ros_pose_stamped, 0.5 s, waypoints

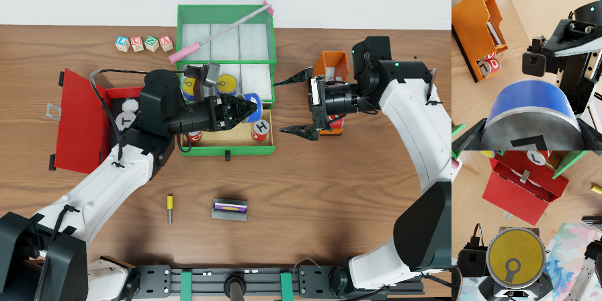R 354 -93 236, 6 90 -43, -82 -20 -54, 94. L 348 -13 242, 29 -93 -22, -37 -32 87, 60. Camera 72 39 785, 32 -2 -95, 0 -100 3
right_pose: {position: {x: 0.3543, y: -0.0928, z: 0.2363}, orientation: {x: -0.741, y: 0.405, z: 0.226, w: 0.485}}
right_gripper: {position: 0.0936}
left_pose: {position: {x: 0.3478, y: -0.0129, z: 0.2415}, orientation: {x: 0.778, y: -0.062, z: 0.234, w: 0.579}}
left_gripper: {position: 0.0597}

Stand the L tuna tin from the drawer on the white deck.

right_pose: {position: {x: 0.3583, y: -0.0888, z: 0.2283}, orientation: {x: -0.711, y: 0.443, z: 0.272, w: 0.474}}
right_gripper: {position: 0.0937}
left_pose: {position: {x: 0.3381, y: -0.0166, z: 0.2396}, orientation: {x: 0.775, y: -0.067, z: 0.222, w: 0.587}}
left_gripper: {position: 0.0184}
